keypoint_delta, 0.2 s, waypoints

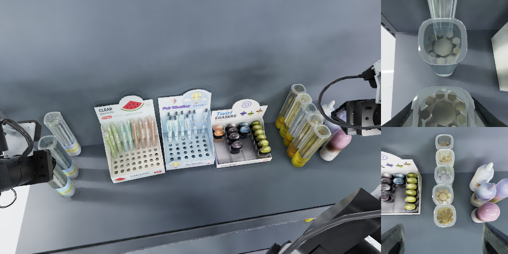R 353 430 349, -13 73 67, 99 4 15, 68. L -350 531 279, -11 81 58, 99 2 16, 42. Camera 708, 0 81 59, 100 0 0

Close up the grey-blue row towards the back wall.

R500500500495500499504501500 L496495528456493501538495514
